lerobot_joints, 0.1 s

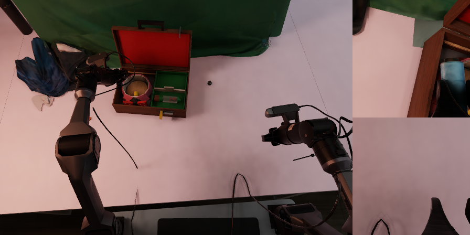R joints 3 68 -51 2 60 -4, 246 -278 166, 30 2 -95, 9 -100 0, 33. L joints 5 126 -107 -16 46 3, 560 277 110, 51 -19 -84, 8 -96 26, 23. Camera -2 56 903, 42 -1 -91, -7 -100 -2
{"right_j1.pos": 3.3, "right_j2.pos": 68.3, "right_j3.pos": -50.8, "right_j4.pos": 2.0, "right_j5.pos": 60.3, "right_j6.pos": -4.3, "right_grip.pos": 33, "left_j1.pos": 5.3, "left_j2.pos": 126.0, "left_j3.pos": -107.2, "left_j4.pos": -16.4, "left_j5.pos": 46.1, "left_j6.pos": 3.0, "left_grip.pos": 23}

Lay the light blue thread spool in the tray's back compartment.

{"right_j1.pos": 3.3, "right_j2.pos": 68.3, "right_j3.pos": -50.8, "right_j4.pos": 2.0, "right_j5.pos": 60.3, "right_j6.pos": -4.3, "right_grip.pos": 33, "left_j1.pos": 0.0, "left_j2.pos": 125.9, "left_j3.pos": -109.7, "left_j4.pos": -12.5, "left_j5.pos": 47.0, "left_j6.pos": -4.2, "left_grip.pos": 16}
